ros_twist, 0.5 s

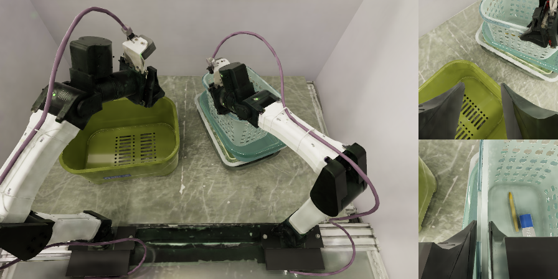R 393 -63 233, 73 33 -59, 47 -88 9, 12. L 330 121 368, 70 -57 -42, -63 -78 1, 45. Camera -124 -3 853, 51 -4 -86, -1 -100 4

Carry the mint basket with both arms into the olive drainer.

right_twist: {linear: {x: 0.002, y: 0.000, z: 0.019}, angular: {x: -0.01, y: 0.00, z: -0.01}}
right_gripper: {position: 0.000}
left_twist: {linear: {x: 0.000, y: 0.000, z: 0.000}, angular: {x: 0.00, y: 0.00, z: 0.00}}
left_gripper: {position: 0.044}
